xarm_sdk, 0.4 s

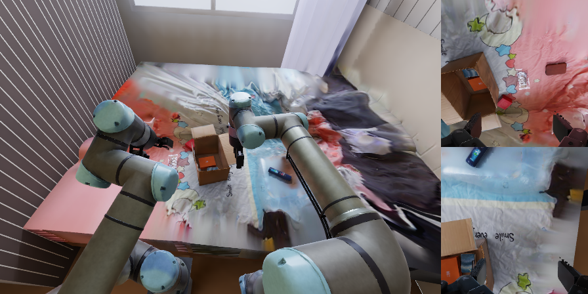R 422 -12 330, -4 -7 -100, -99 -14 5, 87. L 370 313 449, 49 3 -87, -2 100 2, 87. Camera -87 53 987, 66 2 -75, 7 -100 3
right.set_servo_cartesian([422.2, -11.8, 330.1, 177.3, -3.7, -81.8])
right.set_gripper_position(848)
left.set_servo_cartesian([369.6, 312.9, 449.2, 178.8, 29.2, -179.4])
left.set_gripper_position(848)

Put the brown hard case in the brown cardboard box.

right.set_servo_cartesian([350.5, -61.8, 403.4, 177.3, -3.9, -81.8])
right.set_gripper_position(850)
